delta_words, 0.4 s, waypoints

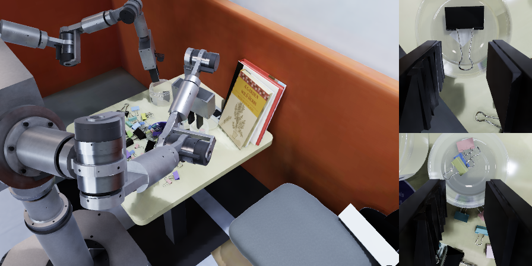R -18 852 955, 4 99 15, 81 5 -58, 27. L -180 820 1192, 14 99 2, 10 0 -99, 30. Camera 939, 0 69 72, 100 1 0

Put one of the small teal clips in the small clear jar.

R left 34 down 15 near 26 tipnear 7 cw 26 tipleft 4 open 1 L right 0 tipaway 0 close 1
